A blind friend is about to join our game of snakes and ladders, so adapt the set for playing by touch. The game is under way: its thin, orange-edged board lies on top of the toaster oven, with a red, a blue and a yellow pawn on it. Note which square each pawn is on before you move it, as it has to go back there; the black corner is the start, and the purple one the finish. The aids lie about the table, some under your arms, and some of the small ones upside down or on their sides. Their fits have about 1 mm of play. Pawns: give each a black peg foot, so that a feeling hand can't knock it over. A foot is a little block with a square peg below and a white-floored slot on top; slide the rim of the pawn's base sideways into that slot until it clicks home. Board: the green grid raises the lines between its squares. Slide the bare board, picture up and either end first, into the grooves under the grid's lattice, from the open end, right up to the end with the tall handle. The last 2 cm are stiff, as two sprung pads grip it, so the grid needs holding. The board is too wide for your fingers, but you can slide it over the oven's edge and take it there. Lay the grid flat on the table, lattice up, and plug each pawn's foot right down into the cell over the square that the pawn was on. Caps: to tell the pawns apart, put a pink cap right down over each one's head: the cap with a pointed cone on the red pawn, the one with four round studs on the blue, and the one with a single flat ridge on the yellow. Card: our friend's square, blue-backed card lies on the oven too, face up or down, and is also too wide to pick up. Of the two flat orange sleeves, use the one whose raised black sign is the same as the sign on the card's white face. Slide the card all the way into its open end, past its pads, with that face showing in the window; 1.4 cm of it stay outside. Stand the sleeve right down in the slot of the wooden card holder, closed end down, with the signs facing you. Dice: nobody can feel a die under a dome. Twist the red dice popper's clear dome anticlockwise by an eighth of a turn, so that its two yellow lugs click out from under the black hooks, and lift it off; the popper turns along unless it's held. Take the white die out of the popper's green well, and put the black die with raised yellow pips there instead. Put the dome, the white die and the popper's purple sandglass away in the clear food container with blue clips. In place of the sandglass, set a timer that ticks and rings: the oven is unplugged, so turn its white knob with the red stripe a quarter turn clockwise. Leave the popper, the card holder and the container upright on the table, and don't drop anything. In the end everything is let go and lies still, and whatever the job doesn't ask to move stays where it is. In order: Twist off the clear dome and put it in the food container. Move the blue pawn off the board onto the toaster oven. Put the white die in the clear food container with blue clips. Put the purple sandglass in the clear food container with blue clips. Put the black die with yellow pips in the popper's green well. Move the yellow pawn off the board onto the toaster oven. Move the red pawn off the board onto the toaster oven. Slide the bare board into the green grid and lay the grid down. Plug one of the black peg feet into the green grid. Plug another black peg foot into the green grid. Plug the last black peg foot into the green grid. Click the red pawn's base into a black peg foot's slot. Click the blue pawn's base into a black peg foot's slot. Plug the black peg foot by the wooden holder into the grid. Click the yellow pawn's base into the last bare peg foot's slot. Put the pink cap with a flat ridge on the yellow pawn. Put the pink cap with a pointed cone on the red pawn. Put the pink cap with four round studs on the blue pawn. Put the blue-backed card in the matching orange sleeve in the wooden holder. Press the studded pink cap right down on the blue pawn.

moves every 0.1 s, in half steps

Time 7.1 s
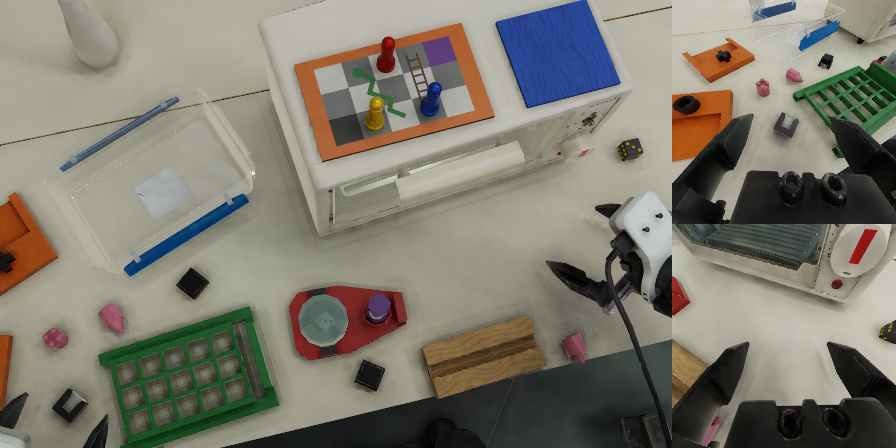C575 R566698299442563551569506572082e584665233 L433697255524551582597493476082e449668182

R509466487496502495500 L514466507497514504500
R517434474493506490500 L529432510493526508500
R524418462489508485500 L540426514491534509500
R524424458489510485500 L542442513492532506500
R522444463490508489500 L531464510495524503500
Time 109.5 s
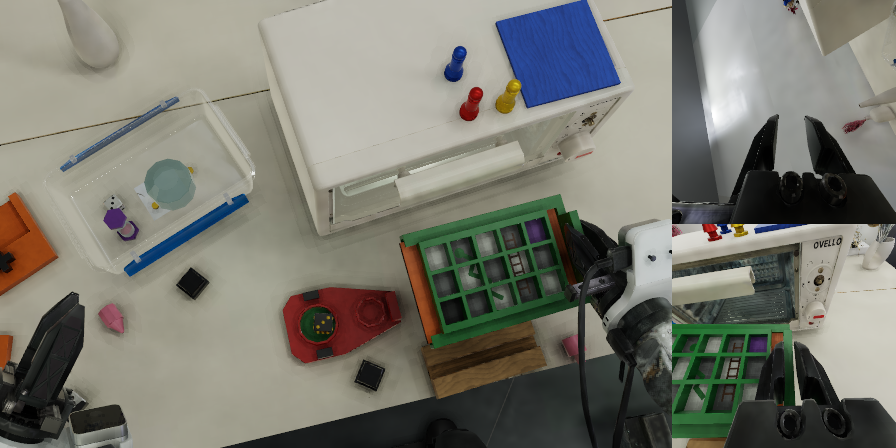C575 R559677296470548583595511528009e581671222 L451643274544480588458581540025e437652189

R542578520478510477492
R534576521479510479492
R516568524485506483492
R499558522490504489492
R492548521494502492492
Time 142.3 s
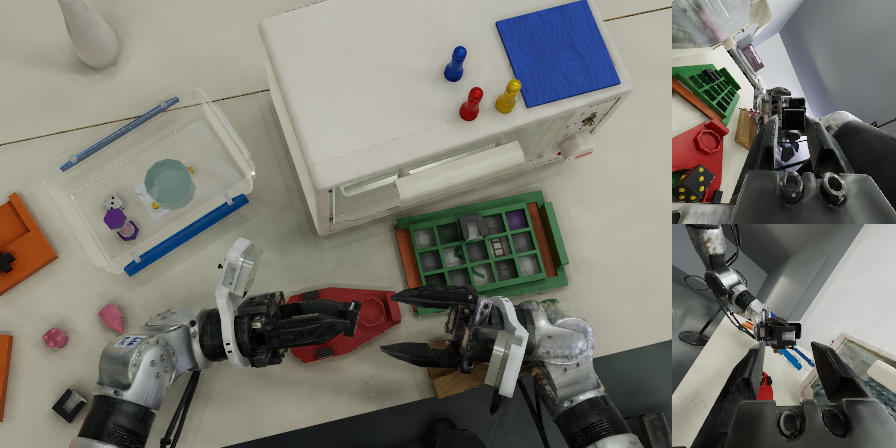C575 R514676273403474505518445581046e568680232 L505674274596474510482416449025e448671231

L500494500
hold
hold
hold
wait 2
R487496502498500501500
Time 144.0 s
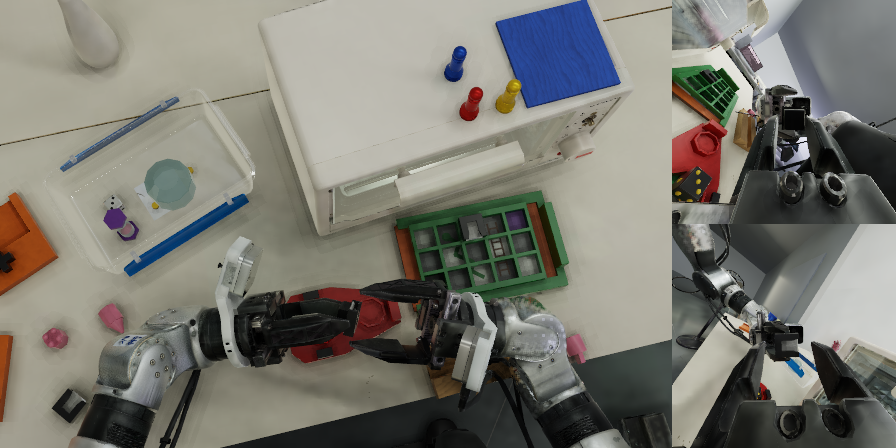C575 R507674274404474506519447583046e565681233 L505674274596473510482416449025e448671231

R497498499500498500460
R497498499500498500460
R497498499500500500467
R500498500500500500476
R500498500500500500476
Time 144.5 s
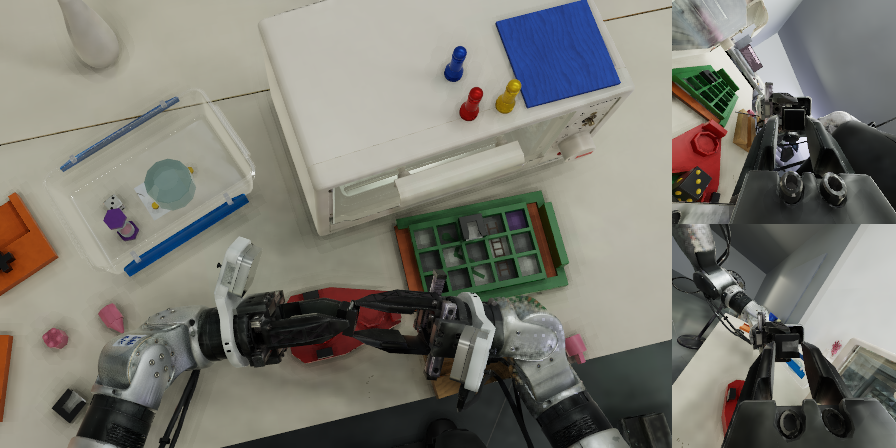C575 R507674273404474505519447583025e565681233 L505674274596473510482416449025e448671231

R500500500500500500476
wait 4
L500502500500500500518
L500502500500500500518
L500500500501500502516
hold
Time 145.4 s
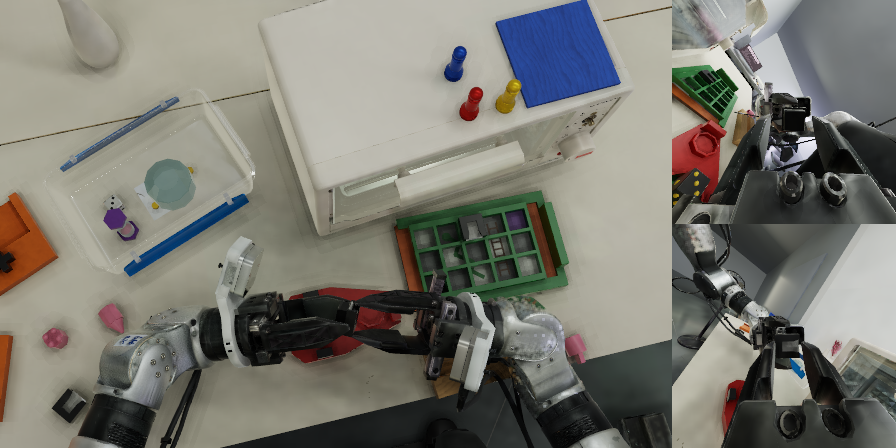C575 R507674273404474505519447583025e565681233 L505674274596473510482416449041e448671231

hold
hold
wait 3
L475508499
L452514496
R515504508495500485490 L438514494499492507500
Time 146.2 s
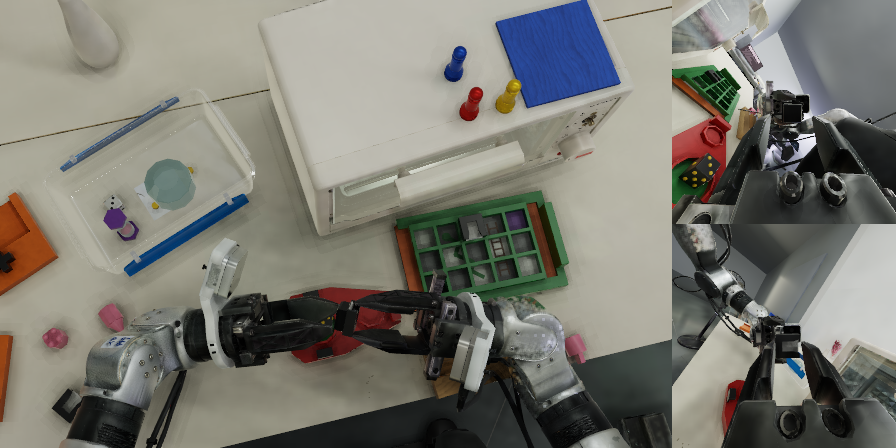C575 R507674273403475505518447583025e566681233 L500675273596474510483416448042e446670230

R532510516491500471490 L443508492500486513500
R543516522486502460490 L460506495501478522500
R543516522484504461490 L479504503502472523500
R543518522485504459490 L489510510504468527500
R543516522485504459490 L489512514504468527500
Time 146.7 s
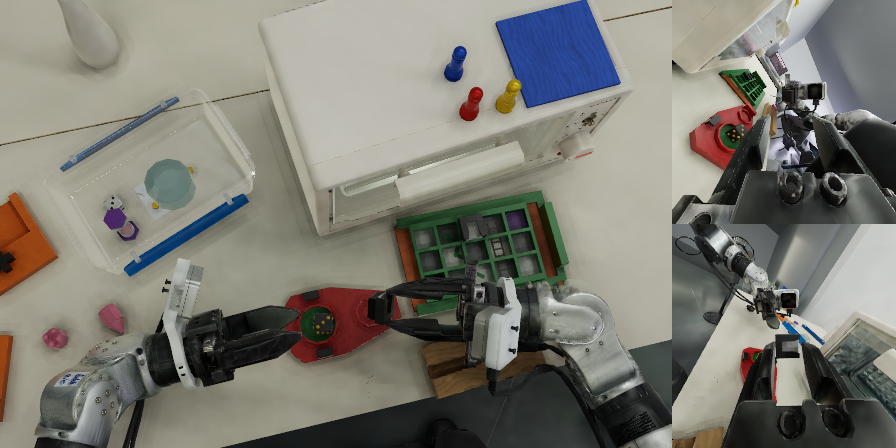C575 R515677277400505507503452588025e577673235 L493679273596494527509416447042e440667221

R544518523485504459490 L487516519504466527500
R546520523485504459490 L485518520504466527500
R546520523487504458490 L481518520501464526500
R547516524489504459490 L477518522501464526500
R547516524489504459490 L473518522499462527500
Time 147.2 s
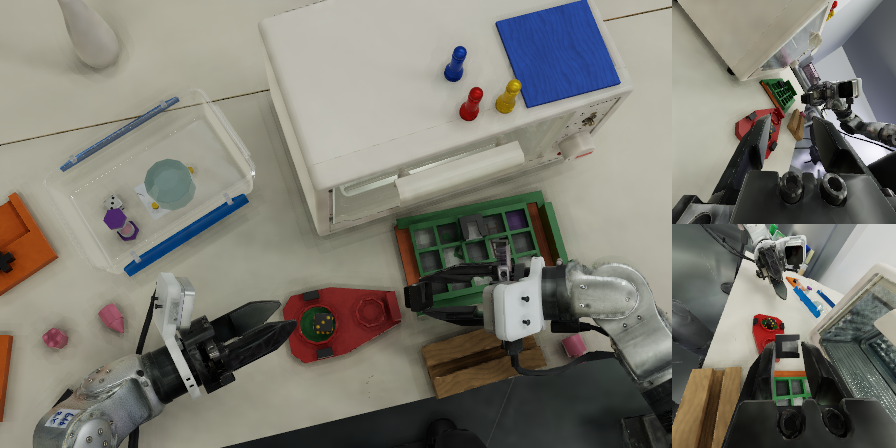C575 R524682281408538505490463592025e583663238 L489685277586514550541422453042e438666213

R547518524487504459490 L470518521499462527500
R549518523487506458490 L466518521499462525500
R550522521486506456490 L463518520499462525500
R553524524487506453490 L458518518498462523500
R550522523488506455490 L454516515496460524500e507508472
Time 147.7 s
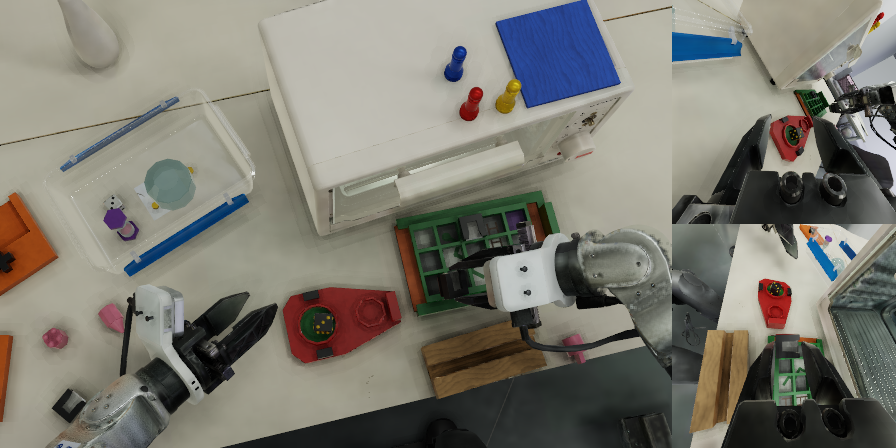C575 R532686285424565501481476595025e585655243 L482690281564531570567432469042e438665208

R554524525488506455490 L451514512496460524500e507508472
R555524523487506453490 L448514511497460526500
R557524522487508453490 L443514507495462527500
R559524521488508451490 L440512504494460525500
R558526519489508452490 L437510499493460523500
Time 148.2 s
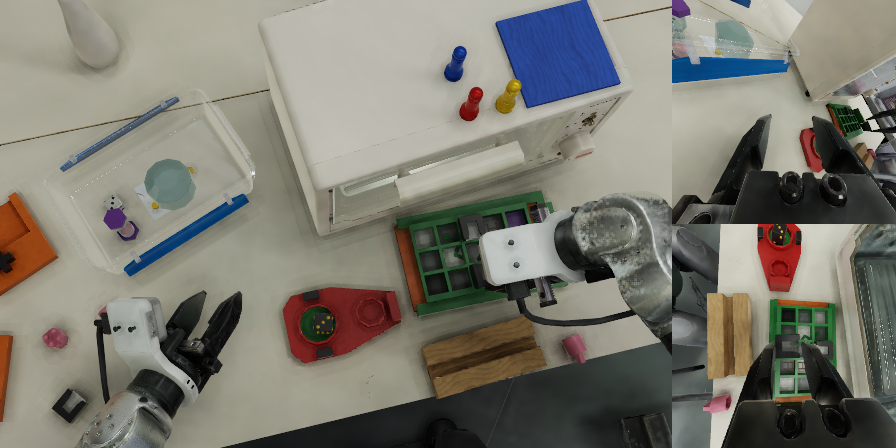C575 R541690288448585494476492597025e583651249 L471692283536543583583445493042e439666203

R558524519489508452490 L436508495493458523500
R544518513492508469490 L433506490493458523500
R527508510497506484490 L433504485493458523500
R514500507501506493490e504480503 L432502479491458522500
R509496509e504478503 L432500477490458520500
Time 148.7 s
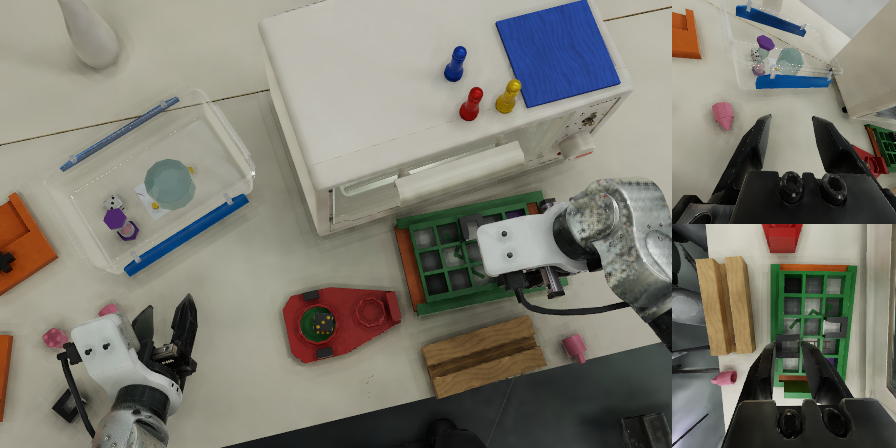C575 R546693289465593491477501597025e581649253 L457693281502551586589460522042e439666199

R508494507 L433498470490458520500
R505496506 L432498464489458519500
R506494508 L435498456487460519500
R504494509 L435496451487458519500
R501494506 L439496445486458518500
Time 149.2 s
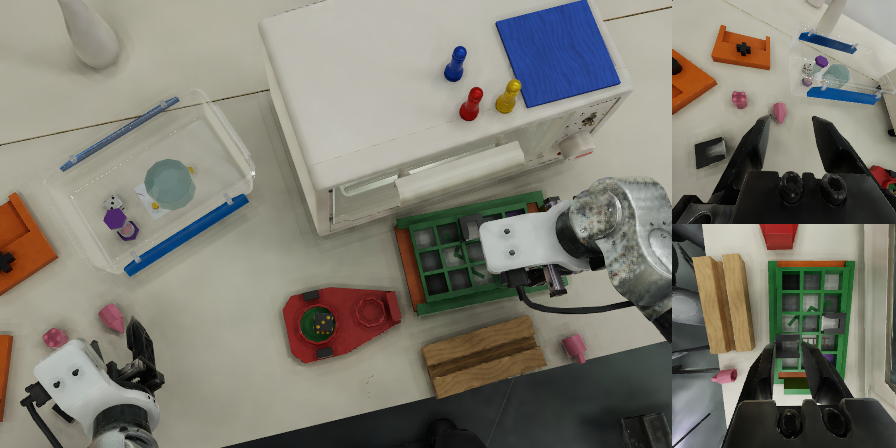C575 R547693290465593492478500598025e582647253 L444693273470557576582475551042e439664195

R500496504 L441496441486458518500
L461498459490474511500
Re501484502 L468500460490476511500
Re501484502 L470502459488476512500
R500502496 L470504455485476511500
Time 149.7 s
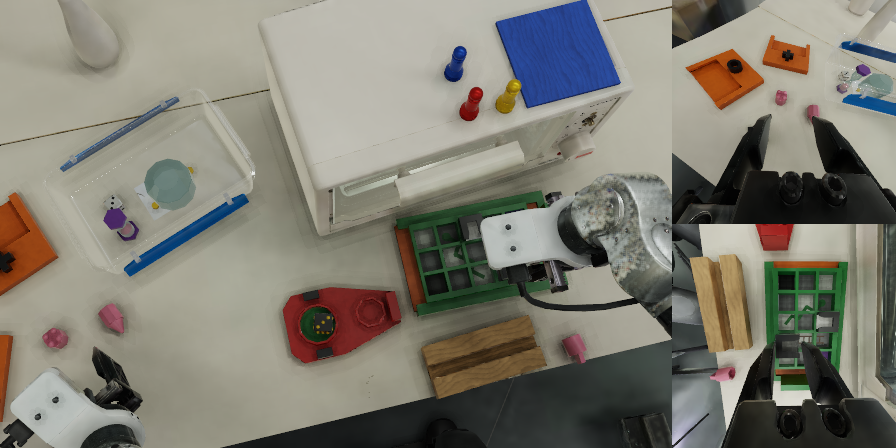C575 R547692291465593493479500598025e582645253 L436692264450559564572487568042e440663192

R499506494 L478504468491484509500
L480508472492486506500
L482512475492486506500
L482514475490488507500
L484516476490488507500
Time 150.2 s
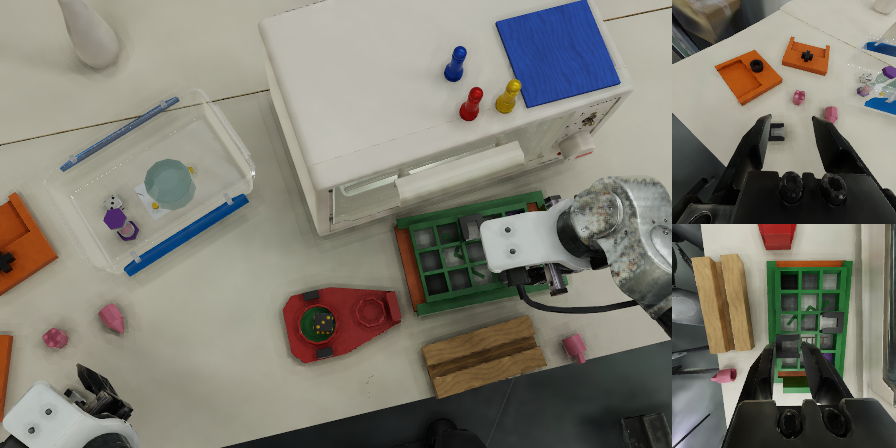C575 R547693290465593492479500598025e582645253 L432693260442559556566493575042e440664191

L485516478492490506500
L485516478492490506500
L485516478492490506500
L486514480492492506500
Re499488503 L491512485493494503500
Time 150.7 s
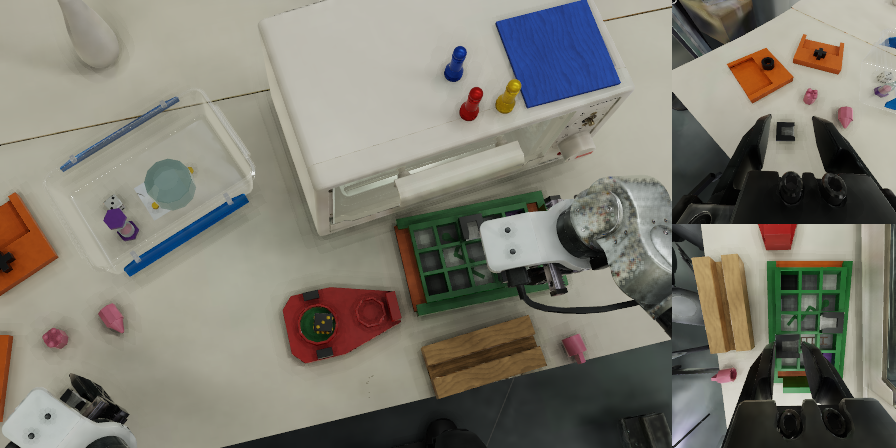C575 R547693290465593493479500598025e582645253 L430694258438559551562497579042e441664191

Re499490503 L494508487495496503500
L495508489
R501504497 L498508490
L498508490
R500498504 L496506491
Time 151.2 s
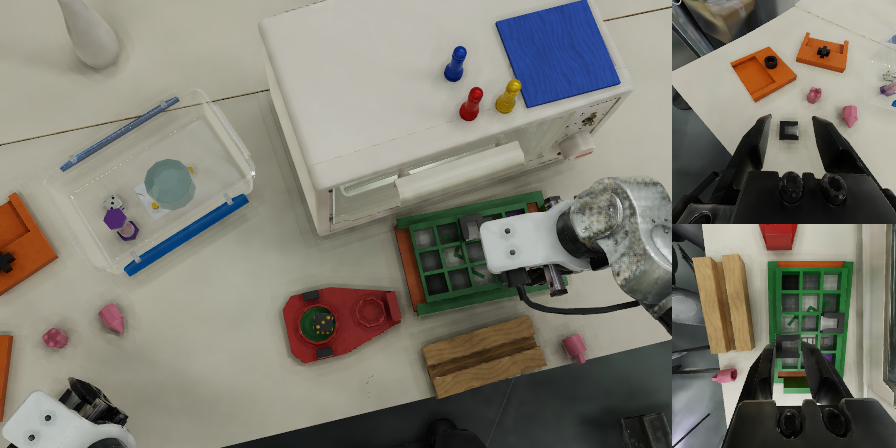C575 R547693290465593492479500598025e582644253 L430695257437560549561499579042e441664191

L497504495
hold
hold
hold
hold
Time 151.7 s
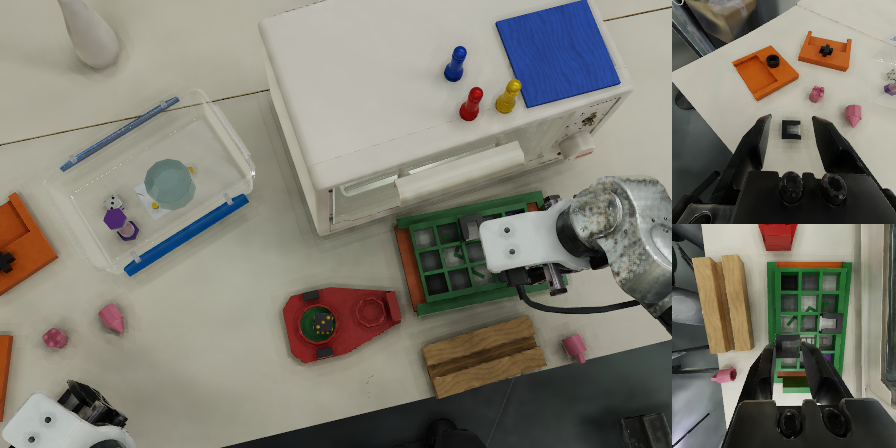C575 R547693290465593492478500598025e582644254 L430695256436560549561500580042e441664191

hold
R501502502
R502502504
R503504505499502503490
R504504505
R503506501
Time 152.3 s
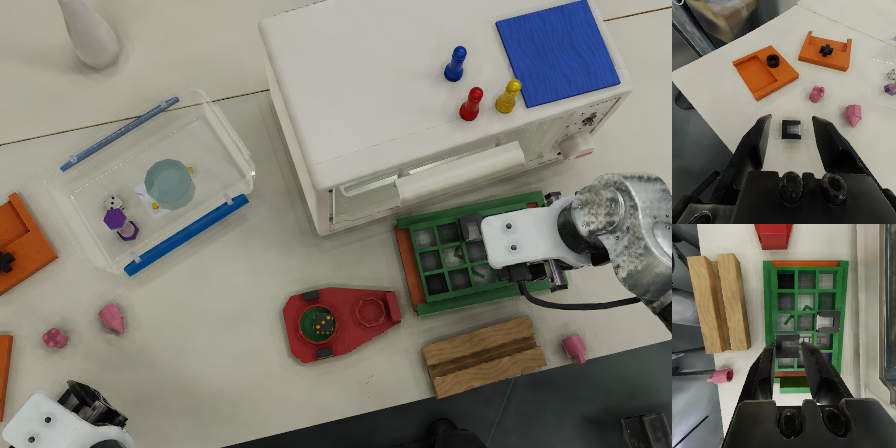C575 R547693291464593493479499598025e581645254 L430695256436560549561500580042e441664191

R502508499
R501508497
R502508499
R504510498
R502510499
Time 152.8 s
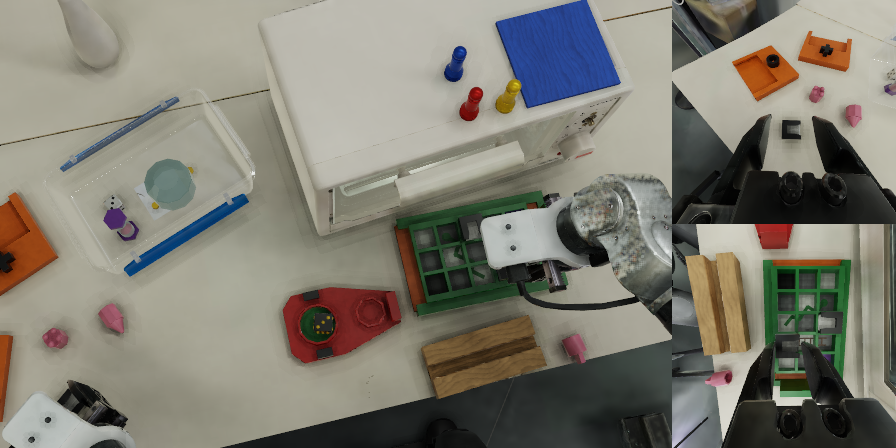C575 R547694291463593492479500598025e581645254 L430695256436560549561500580042e441664191

R502512499
R502512499
R504516498
R504520498
R501518497
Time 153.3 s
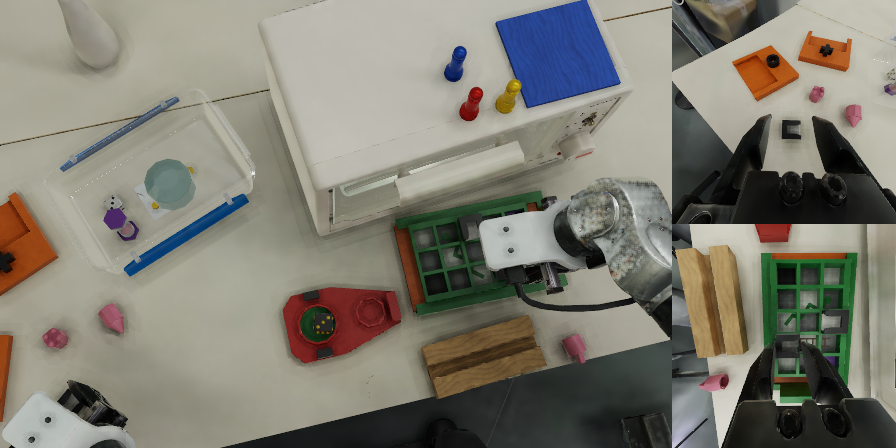C575 R547697291463593492479500598025e581646254 L430695256436560549561500580042e441664191

R501514497
R504512498
R504512498
R500500500
R500500500500500500490
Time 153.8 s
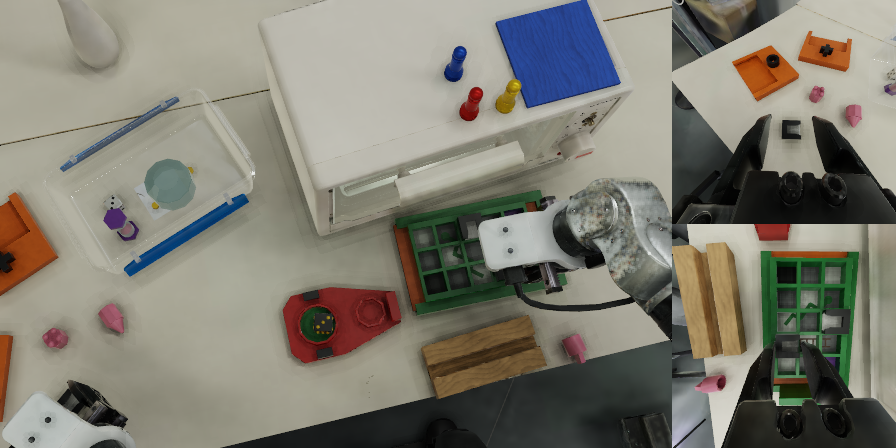C575 R547697291463592492479500598025e581647254 L430695256436560549561500580042e441664191

hold
hold
hold
L505514496
R502500499 L510530493
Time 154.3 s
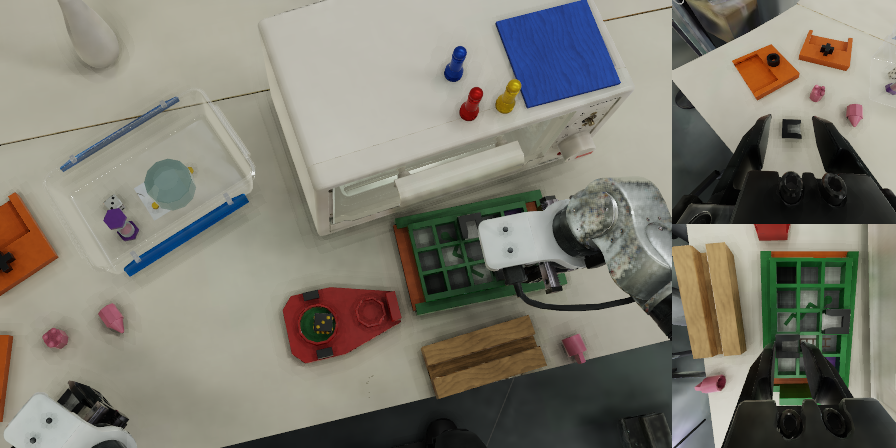C575 R547697291463592492479499598025e581647254 L430697256436560548560500580042e442665190

R502500499500500500514 L508540494
R502500499500500500512 L505542497
R502500499500500500510 L495534504
L487528510
R504484503 L489514510
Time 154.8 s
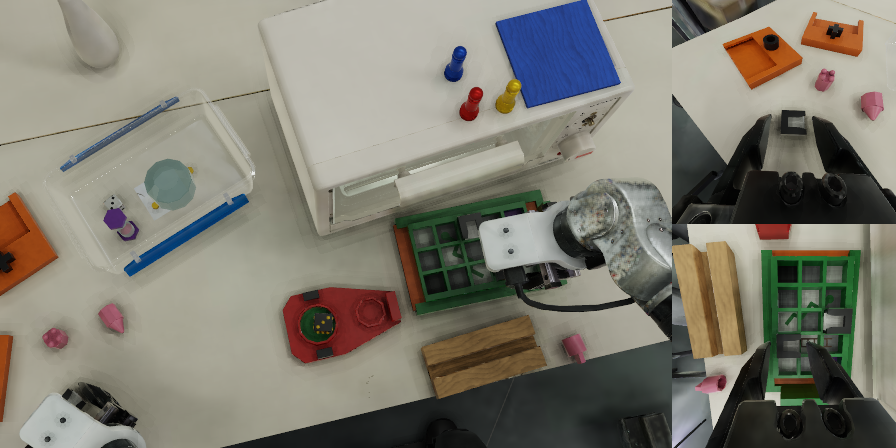C575 R547697291463592492479500598036e581647254 L430704256436560548560500580042e445669190

R504474503 L495508503
R504470503
R497478499
R497482499 L500500500500500500460
R496480500 L500500500500500500460
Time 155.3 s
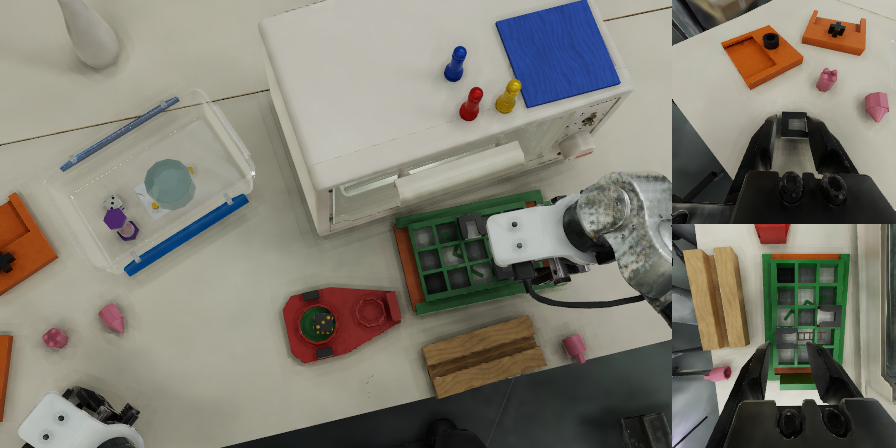C575 R548693292463593493479499598036e582645254 L429704256436560548560500580027e445669190

R497478499 L500500500500500500471
R497478499 L500500500500500500475e507508497
R497480499 L500500500500500500475e507508497
R496482502 L500500500500500500475
R497488499
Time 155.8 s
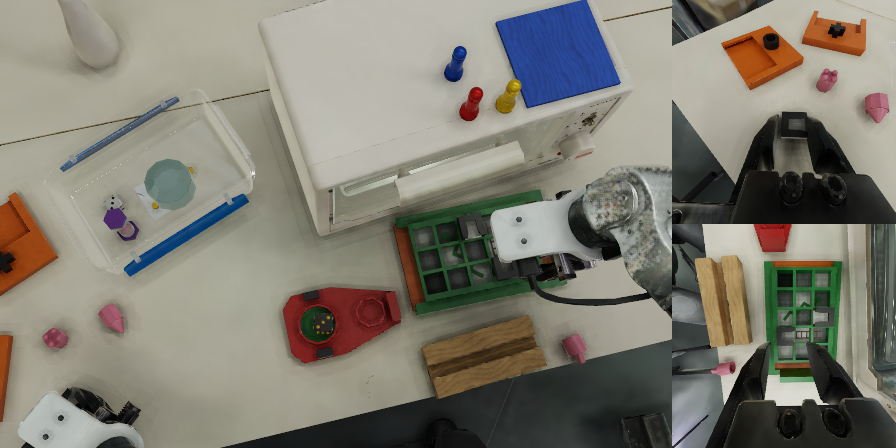C575 R548690292463593493479499598036e582643254 L429704257436560548560500580025e446670190

R497492499e501486502
R497496499e501488502
hold
R498504496
hold
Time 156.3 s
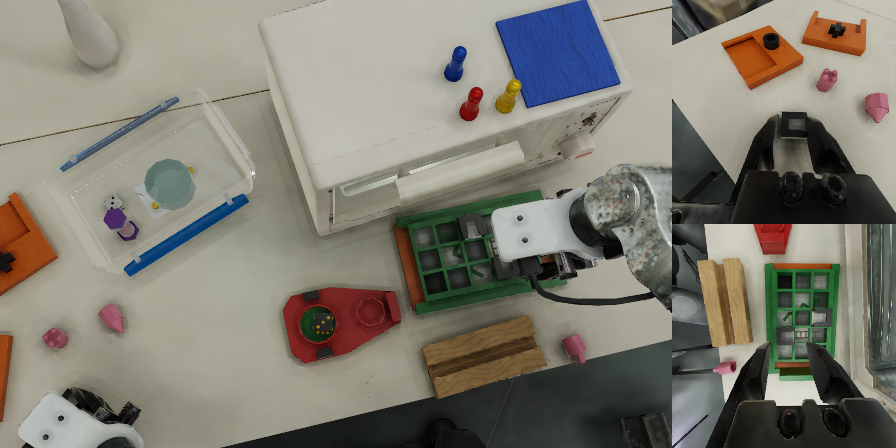C575 R548689292463593493479499598036e582641254 L429704257436560548560500580025e445670190

hold
R471498485500506504500 L500488500
R443494474502512510500 L502476499
R428490465502516513500 L502470499
R427490477503522516500 L523464516504510494490
R427492486506528522500 L542456529507522492490
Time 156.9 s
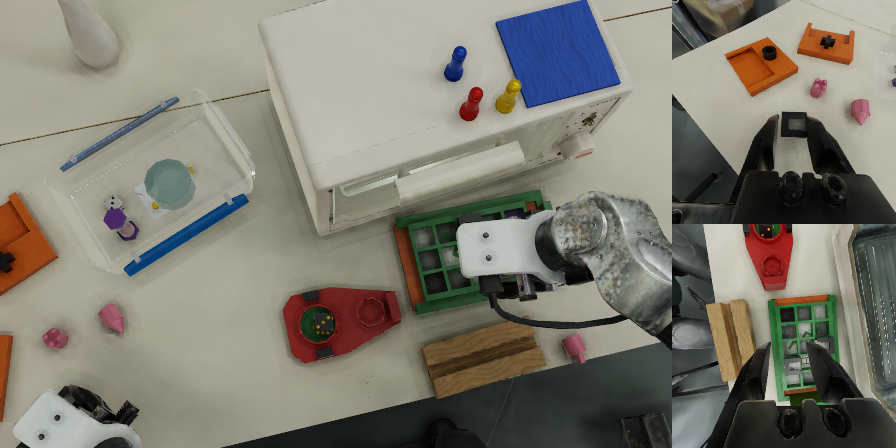C575 R536688287455589499490496599036e582641253 L431699258438559551563499578025e444668191

R448496493503522516500 L539466526507520492490
R459494497503520516500 L542480538507520492490
R465494505505520515500 L548492550508522489490
R461492503506522517500 L558496561508528489490
R465490505506524517500 L560502556506528490490
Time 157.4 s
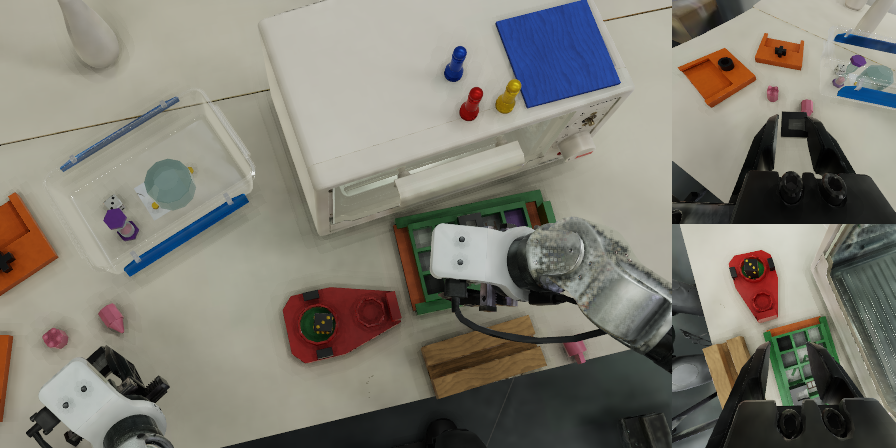C575 R528688287445583510507493599036e582644253 L441694268451557566575489565025e442669197

R469490506506524517500 L561502555506530490490
R472490507506524517500 L562502552506528490490
R477490507506524517500 L564500552506530493490
R480488509506526517500 L569498552506530493490
R482488509506524517500 L563498545506530495490
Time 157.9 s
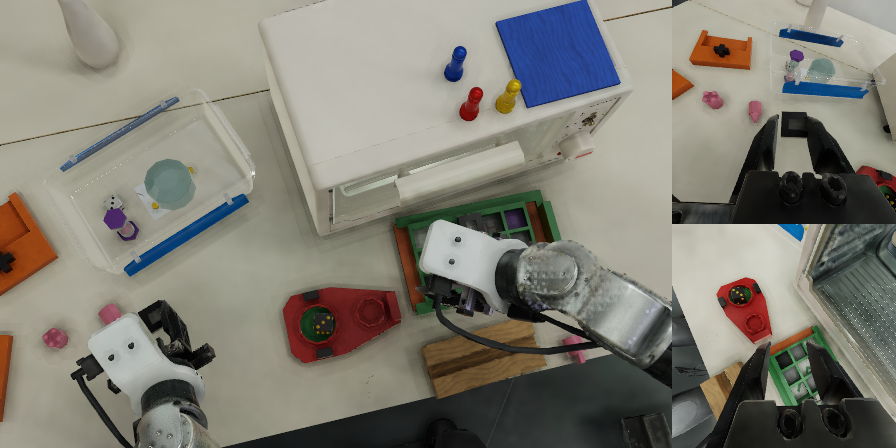C575 R523687288439576524527492596036e583647251 L455693280471555578587481546025e443673206

R485486509506526517495 L566496542506530495490
R490486511506528517495 L569494543506532495490
R492484511505524515500 L565490540507530497490
R496484511505526515500 L565492535505530497490
R501486511505528515500e505522482 L571490533507534497490
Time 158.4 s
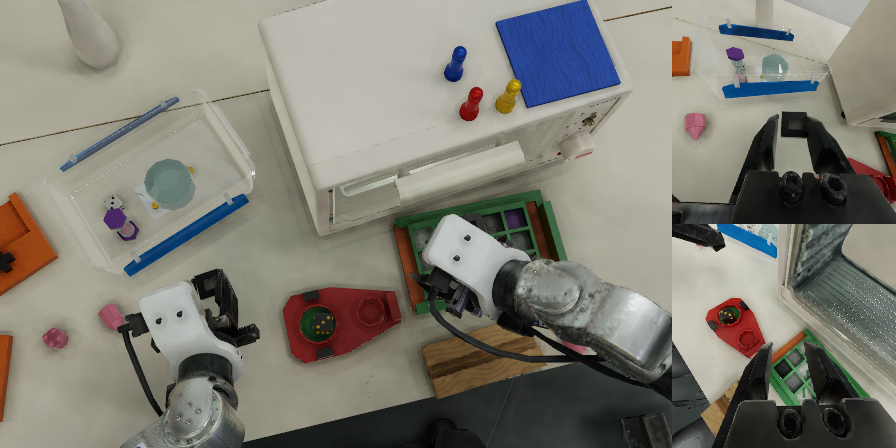C575 R523686290439569539547493588031e584650248 L470691288492552585594475523025e445675214

R502488508502524514500e505524482 L563490530507530497490
R508484512504526514500 L566490527506532499490
R518486514505530511500 L573486528508534498490
R513488509503526512500 L564488523506530499490e516506534
R519488508503528512500 L564490518506530499490
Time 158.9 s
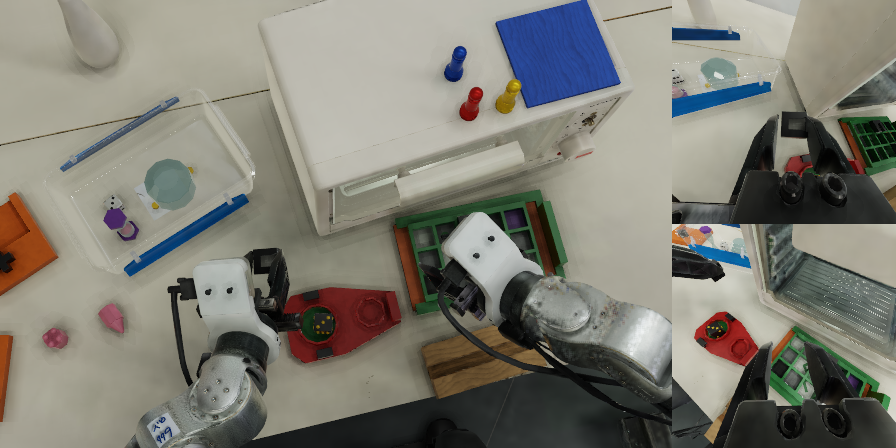C575 R526685292443564552565497576031e586653243 L485689293514547587596473499025e448675221

R528490509503532512500 L570486518506534499490
R525492506502526508500 L556484516507528501490
R533488509502528508495 L562488510505532502490
R546494505502532508495 L572488508505536502490
R538496502501526506500 L559488508504530500490
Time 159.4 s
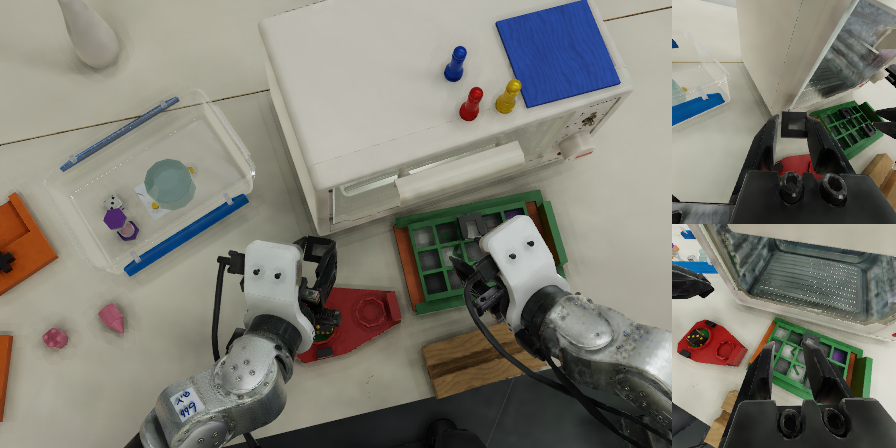C575 R535686292454562563582502558027e588653236 L499687295535544583593473475025e450675228

R546492503503526505500 L559490503505530502490
R560494500502532504500 L564488501506536504490
R552498498501526502500 L552488502506528504490
R549494501503524501500 L546494498504528503490
R558500497501524497500 L547492497504528503490
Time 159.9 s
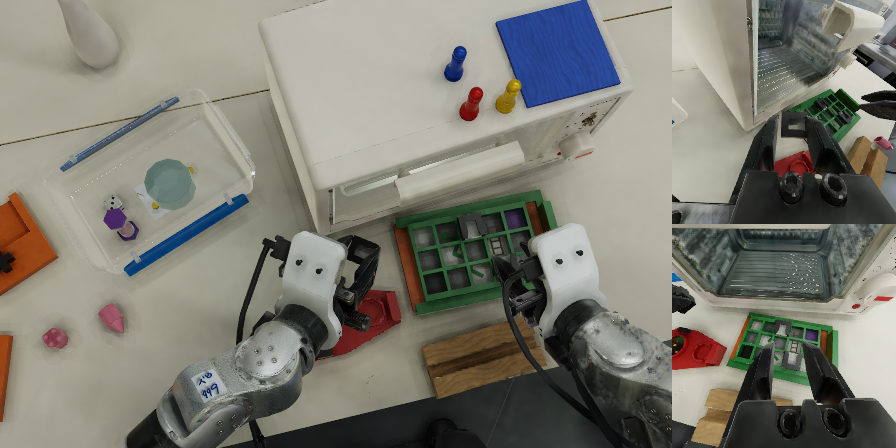C575 R546687291467563570592503540027e591652229 L510686294551543574586476455025e452673233

R566508491498526496500 L550488498506530504490
R567510497502524495500 L548490495504530505490
R570518502504522494500 L546494494504530505490
R579528503502524490500 L548492493504530505490
R552518502501514493500 L550494490506534508490
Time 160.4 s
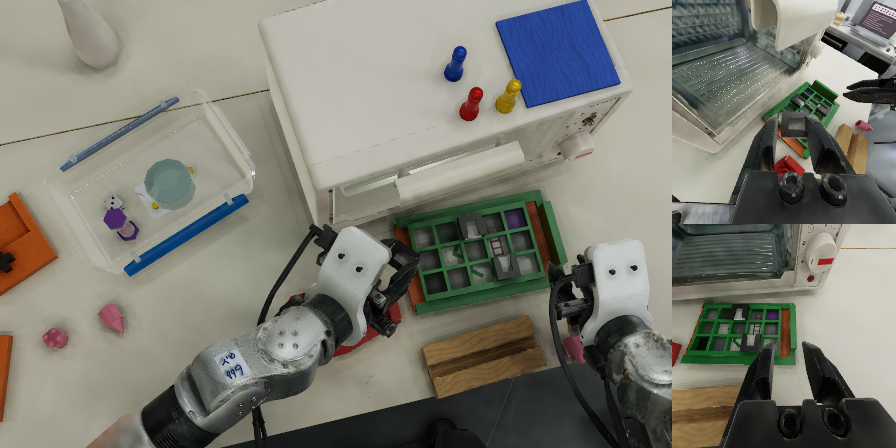C575 R561691290483565574597500522027e591651221 L520685292566543561574480435025e455670239

R524508500501506497500 L556496487507540510490
R506502499 L556500482506544513490
R504502498 L551504482507544514490
R503502496 L545508483506544517490
R501502497 L540510486506544517490
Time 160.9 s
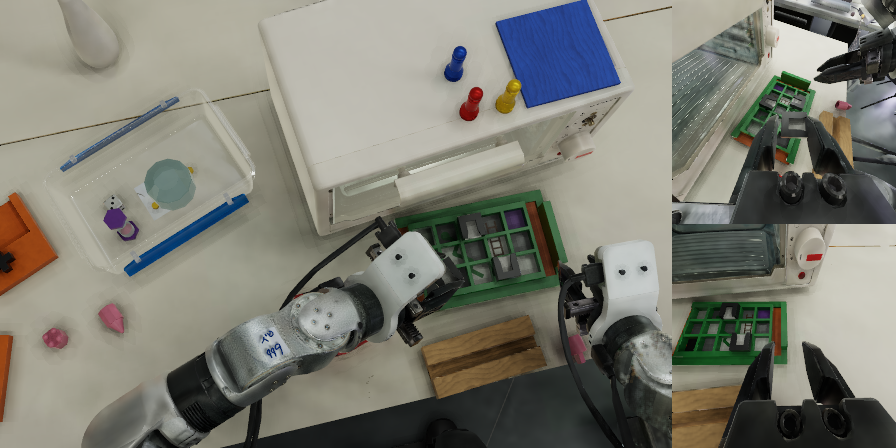C575 R563692290485565575598499521027e591652220 L531687287578549539550488414025e459665246

L532516489507542519490
L528518493507540519490
L519518507508530516490
L510514517505520511490
L506510522505512506490
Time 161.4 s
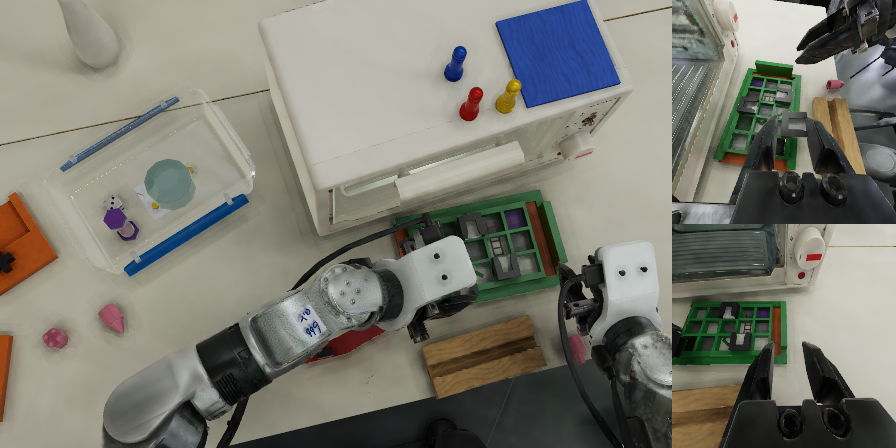C575 R563692290485565575598499521027e591652220 L535693285579558520528494404025e464661251

L504504522506508504490
L506500522508508503490
L506498522506508504490
L506498522506508504490
L505498520506506504490
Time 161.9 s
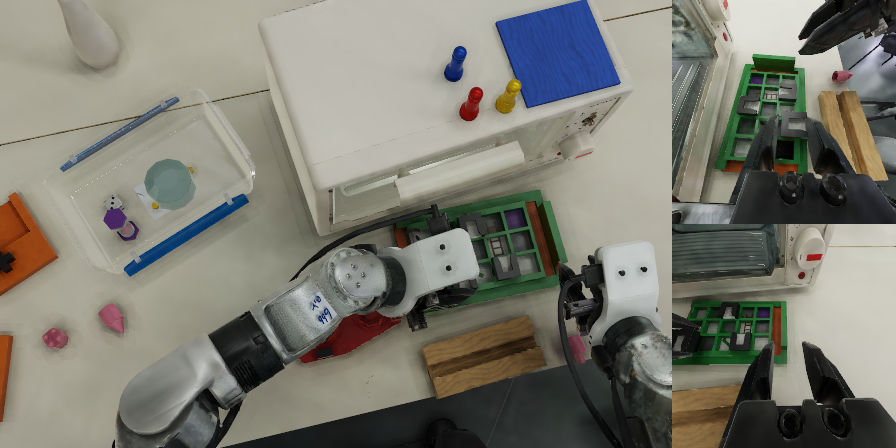C575 R563691290485564575598499521027e591652220 L536696287578561515522496403025e467660252

L503492516507504501490
L502486514506502499490
L503484512
L502484514
L504482514
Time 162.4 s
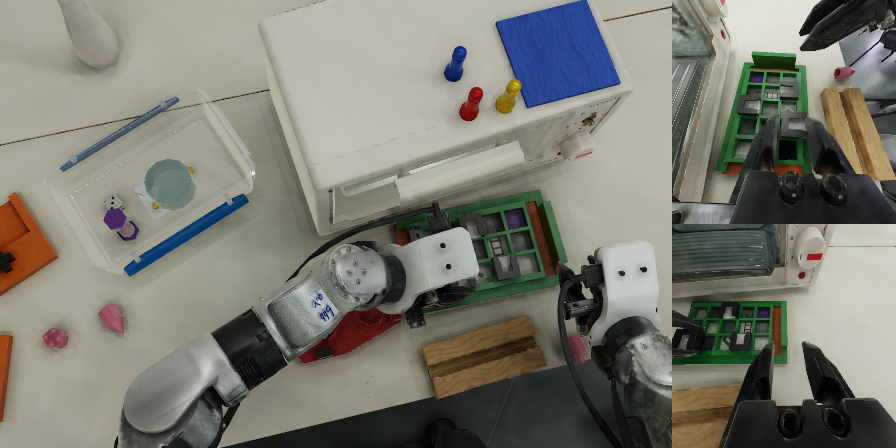C575 R563692290485565575598499521027e591652220 L536697288578561515521497402025e467660253

L503482512
L503486507
L503490505
L502494504
L501496502
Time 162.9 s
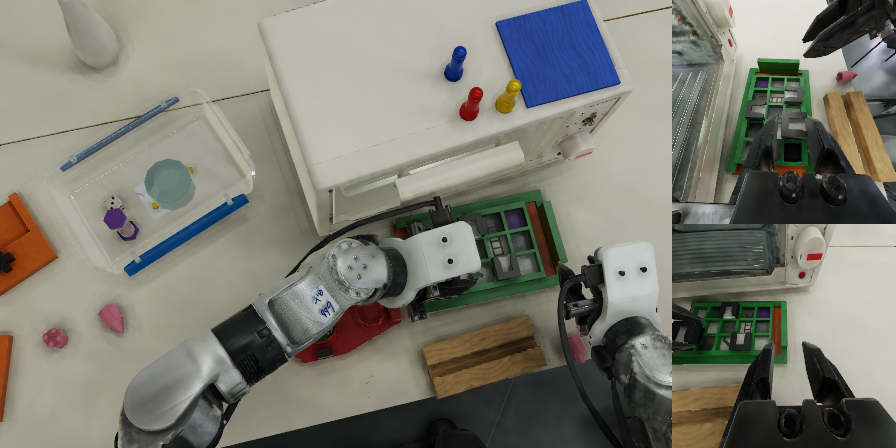C575 R563692290485565575598499521027e591652220 L536695289578560516521499402025e467659253

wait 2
L501502497
L498506496
L497508495
L497510493500502500490
L496512495
L496512495
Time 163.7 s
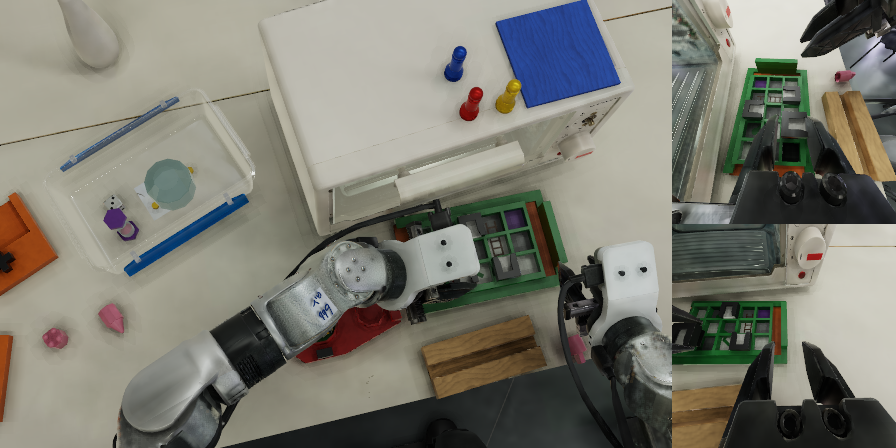C575 R563692290485565575598499521027e591652220 L536696289579560516520499402025e467659253

L496514497
L497514499
L497514499
L497514499
L497514499
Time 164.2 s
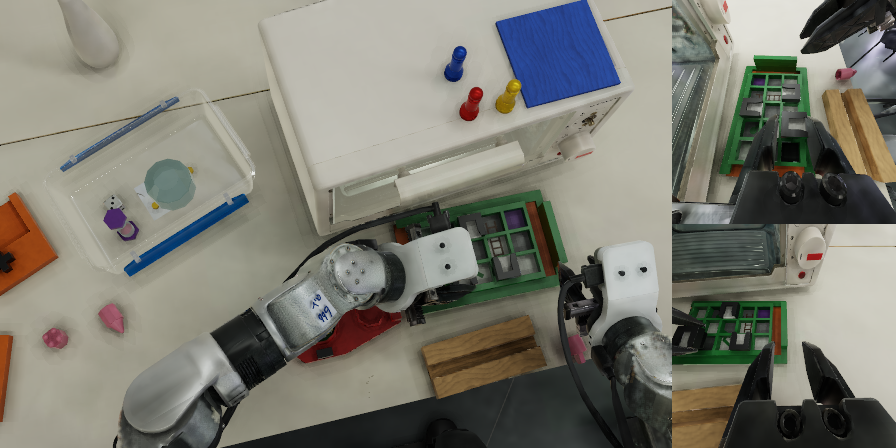C575 R563692290485565575598499521027e591652220 L536697289579560516520499402025e467660253

L497514499
L497516499
L497518499
L497522499
L497524499
